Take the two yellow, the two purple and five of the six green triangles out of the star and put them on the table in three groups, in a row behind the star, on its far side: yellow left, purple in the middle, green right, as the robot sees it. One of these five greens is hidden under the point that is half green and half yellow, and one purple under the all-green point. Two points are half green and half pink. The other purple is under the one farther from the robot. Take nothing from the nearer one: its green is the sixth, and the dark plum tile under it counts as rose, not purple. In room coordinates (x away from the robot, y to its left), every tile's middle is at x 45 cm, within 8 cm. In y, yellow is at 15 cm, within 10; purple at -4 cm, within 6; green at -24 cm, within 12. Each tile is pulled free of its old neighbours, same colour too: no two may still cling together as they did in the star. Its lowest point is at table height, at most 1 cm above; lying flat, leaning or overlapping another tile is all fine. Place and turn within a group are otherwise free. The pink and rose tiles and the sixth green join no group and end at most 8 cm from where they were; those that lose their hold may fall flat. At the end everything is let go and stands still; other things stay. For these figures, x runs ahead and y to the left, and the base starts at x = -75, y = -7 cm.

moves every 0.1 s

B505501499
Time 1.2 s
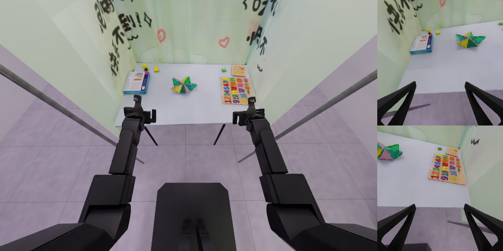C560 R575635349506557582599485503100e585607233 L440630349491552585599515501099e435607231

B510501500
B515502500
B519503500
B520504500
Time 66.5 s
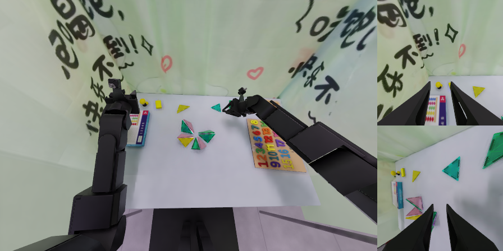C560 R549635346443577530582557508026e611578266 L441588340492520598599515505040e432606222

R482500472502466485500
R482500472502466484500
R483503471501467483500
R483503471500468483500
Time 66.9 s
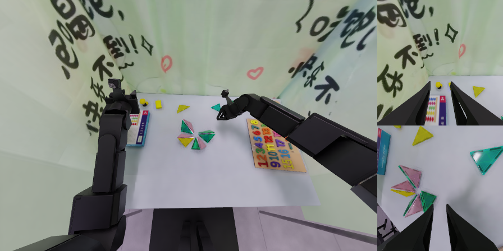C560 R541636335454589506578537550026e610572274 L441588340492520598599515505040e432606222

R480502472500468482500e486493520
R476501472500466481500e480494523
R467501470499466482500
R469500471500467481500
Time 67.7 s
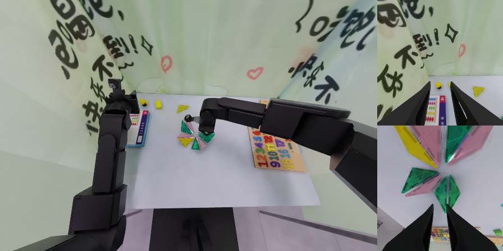C560 R523639316507599489526509596026e590565294 L441588340492520598599515505040e432606222

R509513500
R510514499499502498500e499493505
R508511498e498490508
R509507500499500497500
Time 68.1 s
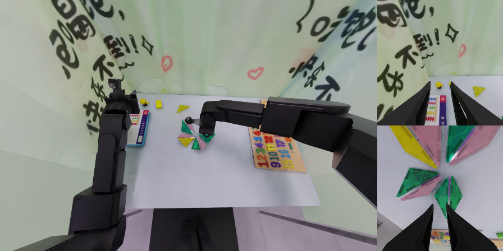C560 R525642315508599489526509596026e589563295 L441588341492520598599515505040e432606222

R507504502
R506504500
R506504499
R505504499
R506504499
R506504499
R506504499
R505504499
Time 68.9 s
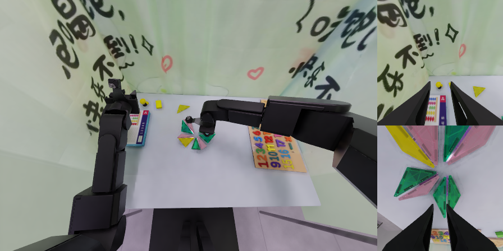C560 R525642316508599489527508596026e589562296 L441588341492520598599515505040e432606222

R505504499
R504503499
R504503499
R503503499
R503502499
R503502499
R503503499
R503503499
R504502499
R504502499
R503502499
R503502499
R503502499
R503502499
R503502499
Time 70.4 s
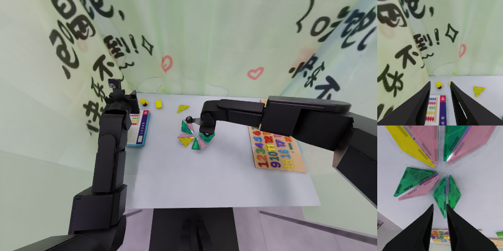C560 R525642316508599489527509596026e589562296 L441588341492520598599515505040e432606222

R503502499
R503502500
R505504500
R506506500
R507507500
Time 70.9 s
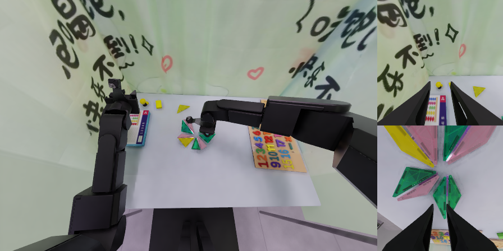C560 R526643316508599489527509596026e589562296 L441588341492520598599515505040e432606222

R509507501e502492504
R508508500e500491505
R509506503
R505505504
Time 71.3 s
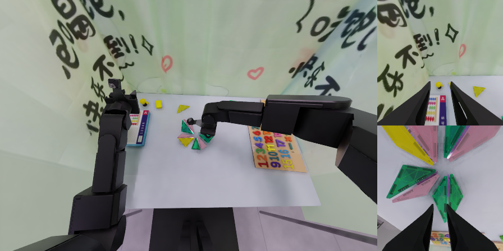C560 R527645316508599488527509596026e588561297 L441588341492520598599515505040e432606222

R504506501
R503507500
R502508499e497497503
R503509499e496497504
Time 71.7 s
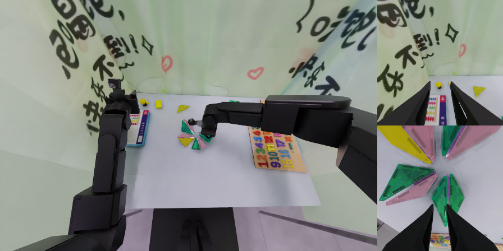C560 R528648315508599488528509596026e588561297 L441588341492520598599515505040e432606222

R503508499
R501506502
R500508500
R499506499
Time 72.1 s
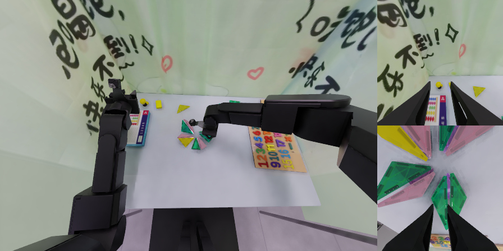C560 R529649316508599488529509595026e587560297 L441588341492520598599515505040e432606222

R498504499
R497503501500499501486
R498503503500499501486
R498501503500500500491
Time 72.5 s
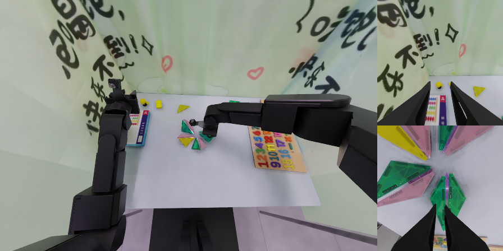C560 R529650316508599488528509596015e587560298 L441588341492520598599515505040e432606222

R498501503501501500495
R497500501501500500493
R495498500500500500493e495496504
R494497498e496495505
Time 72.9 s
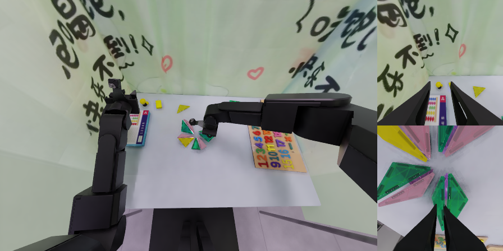C560 R529649317507599488529510595011e587559298 L441588341492520598599515505040e432606222

R495498497501499499495
R494498494500499500491
R493498492500499500494
R493498491
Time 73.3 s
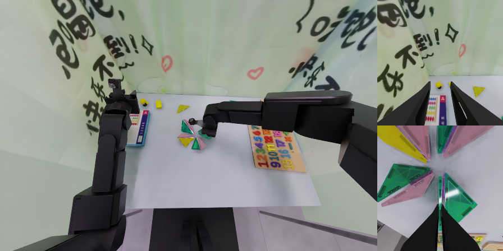C560 R528648316508599489530508595004e587558299 L441588341492520598599515505040e432606222

R492496491
R494489493
R496482495
R495476497e505484506
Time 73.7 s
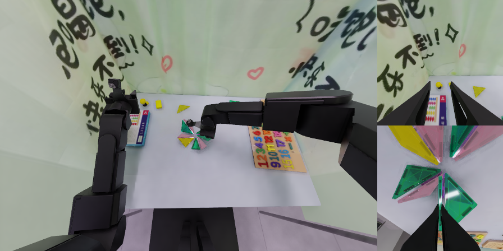C560 R526645313509599488528509595004e587558299 L441588341492520598599515505040e432606222

R499473503e507479507
R502474505
R501477499
R500486497
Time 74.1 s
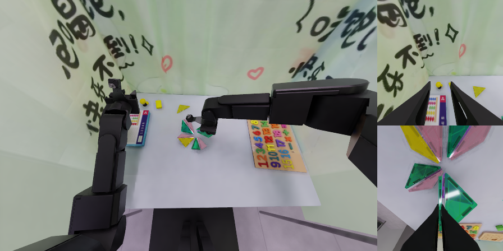C560 R526636314509599488529509595004e589551301 L441588341492520598599515505040e432606222

R500492500e503492502
R501497501e501495502
R501498501
hold
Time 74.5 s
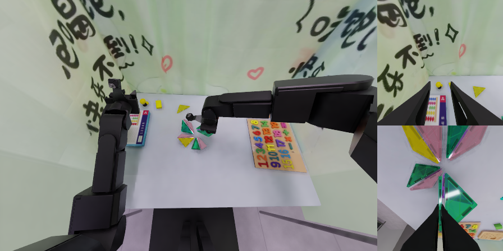C560 R526634314508599488528509595004e590550301 L441588341492520598599515505040e432606222

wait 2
R507501502491509505497
R513502505482518509497
R519505517481526510497
R517509516480528510497
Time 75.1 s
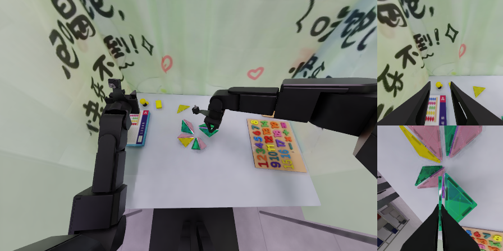C560 R528633315489593464546536581004e594550299 L441588341492520598599515505040e432606222

R512512509480527512497e511514489
R511511509481528513497e510515488
R515509511484528512497
R514510510484528512497
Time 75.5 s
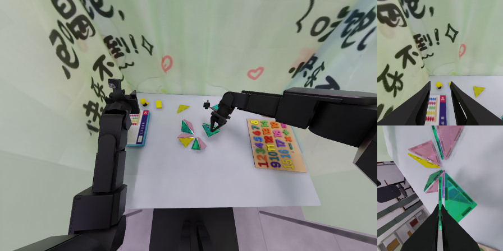C560 R530635316461578451558562552004e597555295 L441588340492520598599515505040e432606222

R512510506485527514497
R510510507486528514497
R513519508487529513497
R515528508489528512497
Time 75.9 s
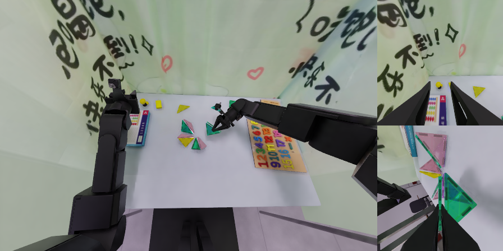C560 R532638319425553460554584511004e602565287 L441588340492520598599515505040e432606222

R512527505493517506497e497532477
R506521501497506501497e493524485
R493508506500503503497
R489508502
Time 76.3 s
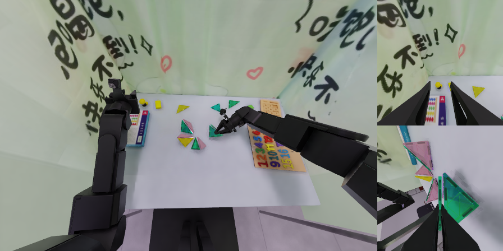C560 R535645319420549466552585502004e601573281 L441588340492520598599515505040e432606222

R494510502
R496510501
R496511500e491512495
R494511498e491513494
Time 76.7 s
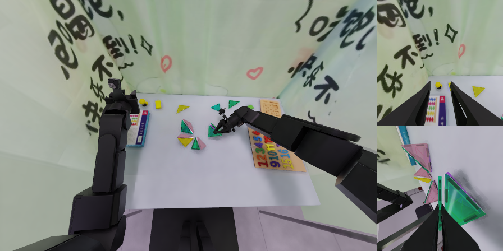C560 R535647320420550466552586504004e598574282 L441588340492520598599515505040e432606222

R492511497499502501497
R494512495
R494511493
R494511493
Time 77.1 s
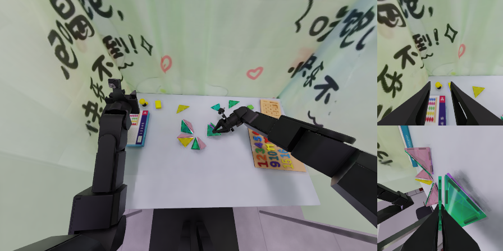C560 R534647321419549467550586504004e597576281 L441588340492520598599515505040e432606222

R495511492
R495511492
R495504492
R495497492
R497488491
R501479494
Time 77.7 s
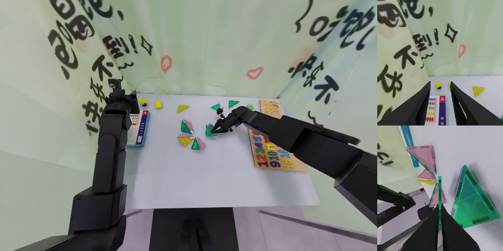C560 R531644320419549467552586501004e600575280 L441588340492520598599515505040e432606222

R503471497
R500466498e522492490
R497475499e513498492
R496486502502500503497
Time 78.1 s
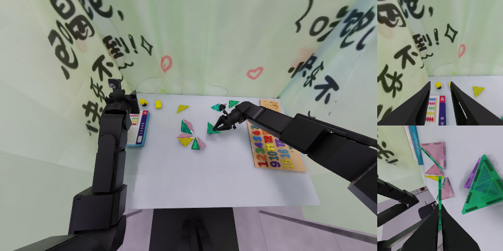C560 R532635319420549466552586502004e606572277 L441588340492520598599515505040e432606222

R499497501
hold
hold
R509501520506496486497
R519503539512493472497
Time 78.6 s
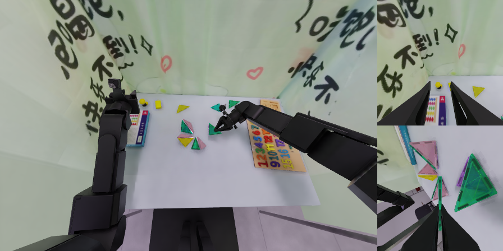C560 R534638319425556465559581503004e606572278 L441588340492520598599515505040e432606222

R517494552518490470497
R513495549519489471497
R508505537519487472497
R508508534520485473497
